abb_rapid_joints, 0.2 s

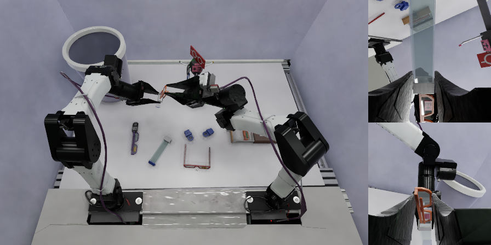R joints 38 101 61 75 -47 2, 297 88 341, 0 93 37, 92 -15 37, 24. L joints -3 102 86 -61 47 -80, 350 144 220, 13 -74 -66, 92 -16 35, 30. Camera -112 42 851, 49 0 -87, -1 -100 0
T_ROB_R: MoveAbsJ [38.0,101.1,60.5,74.6,-46.5,2.4], vmax, fine, tool0;
T_ROB_R: g_MoveTo 23.5;
T_ROB_L: MoveAbsJ [-2.8,101.8,85.8,-60.9,47.0,-80.0], vmax, fine, tool0;
T_ROB_L: g_MoveTo 29.9;

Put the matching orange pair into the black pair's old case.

T_ROB_R: MoveAbsJ [38.0,101.7,60.6,75.2,-46.5,2.4], vmax, fine, tool0;
T_ROB_R: g_MoveTo 0.0;
T_ROB_L: g_MoveTo 0.0;
